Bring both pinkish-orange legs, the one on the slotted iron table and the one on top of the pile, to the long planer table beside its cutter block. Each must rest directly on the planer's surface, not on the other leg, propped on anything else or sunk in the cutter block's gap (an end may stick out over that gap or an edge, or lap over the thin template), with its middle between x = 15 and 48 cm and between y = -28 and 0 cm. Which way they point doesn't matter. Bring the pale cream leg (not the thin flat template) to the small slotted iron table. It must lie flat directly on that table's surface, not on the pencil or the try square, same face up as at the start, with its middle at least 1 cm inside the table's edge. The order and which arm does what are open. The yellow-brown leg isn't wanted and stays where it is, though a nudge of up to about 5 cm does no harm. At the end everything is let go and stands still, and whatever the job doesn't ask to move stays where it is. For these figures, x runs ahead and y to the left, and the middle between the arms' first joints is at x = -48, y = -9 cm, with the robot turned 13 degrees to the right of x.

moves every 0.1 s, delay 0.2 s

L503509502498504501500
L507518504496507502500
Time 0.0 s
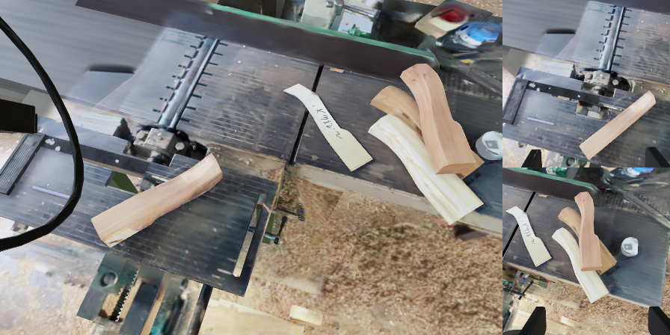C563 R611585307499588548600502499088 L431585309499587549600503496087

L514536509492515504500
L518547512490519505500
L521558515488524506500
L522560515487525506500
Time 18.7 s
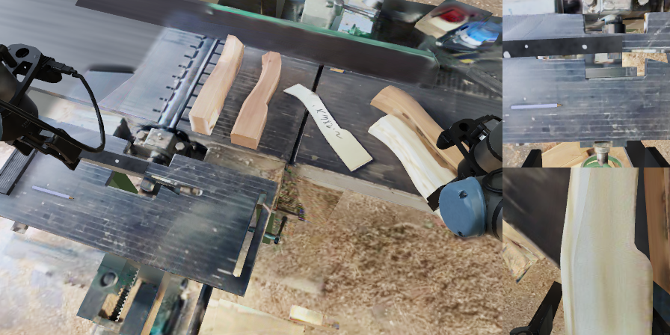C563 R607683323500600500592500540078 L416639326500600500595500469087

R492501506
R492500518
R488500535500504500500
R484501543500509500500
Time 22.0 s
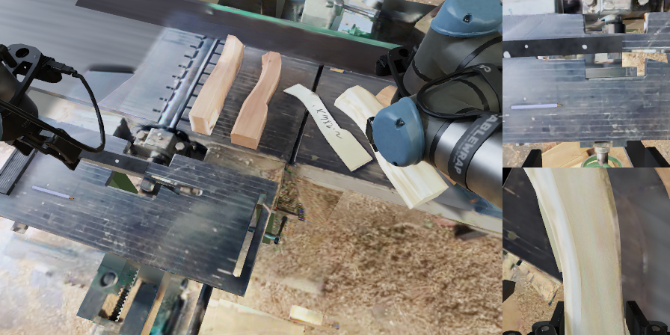C563 R563659347500600500597499525055 L416639326500600500595500469087

R428496503
R428497497500497500490
R428498494
R429500486500497500490
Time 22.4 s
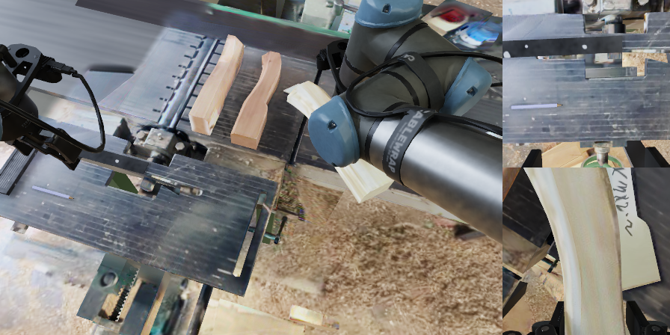C563 R540657348500600500596500527055 L416639326500600500595500469087

R430500482
R433502473499497500490
R436503468
R441506460500497500490
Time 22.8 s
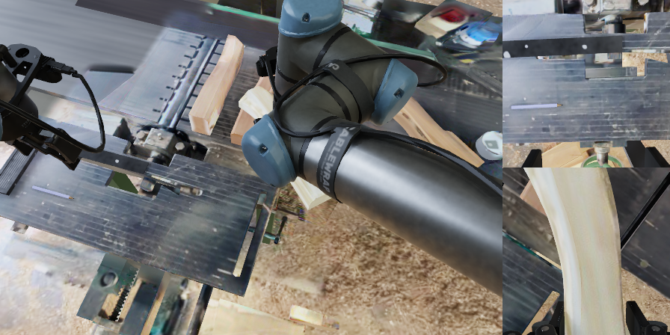C563 R515657342500600500595500530055 L416639326500600500595500469087

R443507456
R446512453500497500490
R447515454
R454529459
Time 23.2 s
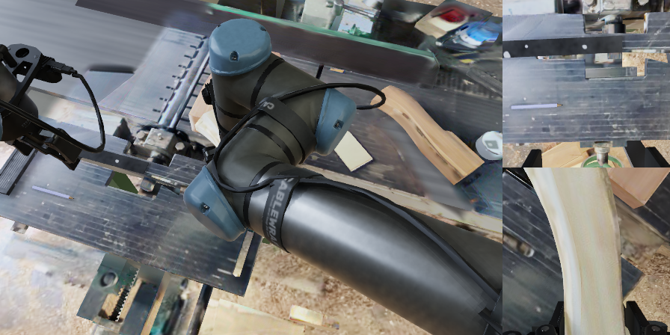C563 R494659327500600500595500533055 L416639326500600500595500469087

R461539465
R477543478
R487541487
R496532496
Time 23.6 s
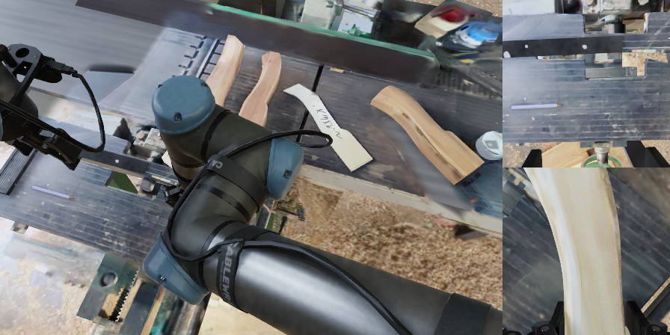C563 R479673313500600500594500534055 L416639326500600500595500469087

R498526498
R500518499
R500515499
R500509499
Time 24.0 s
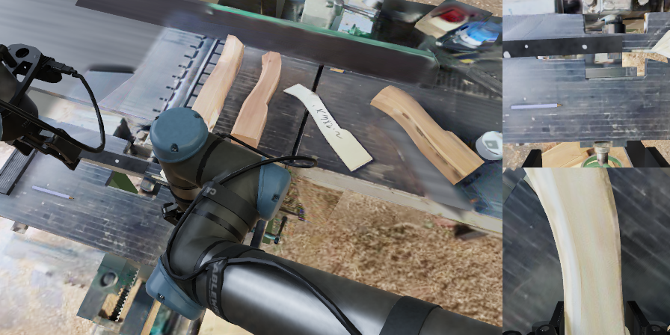C563 R478681313500600500594500534055 L416639326500600500595500469087

R500505499
R500502499
hold
hold
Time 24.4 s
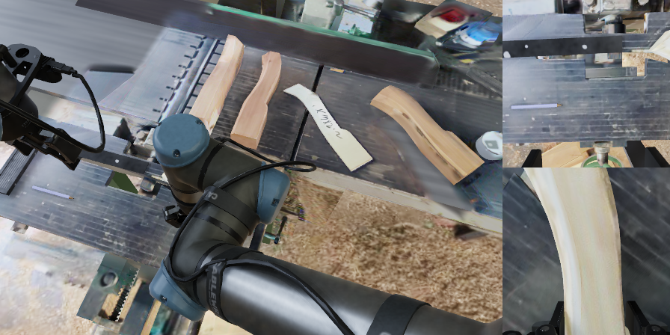C563 R478682313500600500594500534055 L416639326500600500595500469087

R500502500500499500533
R500502500500499500533
R500492500500499500533
R500481500500500500523
R500459500500500500510
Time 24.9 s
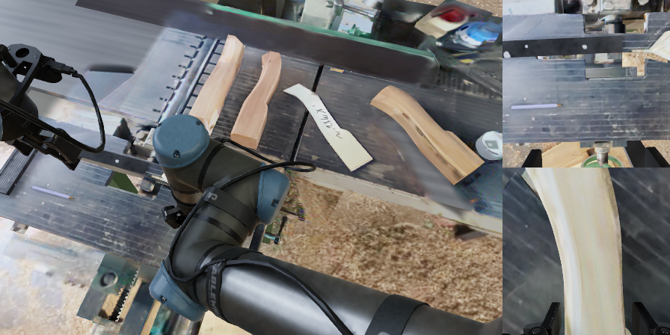C563 R478683313500600500594500534077 L416639326500600500595500469087

R500446500
R509440502
R518443505
R524458507
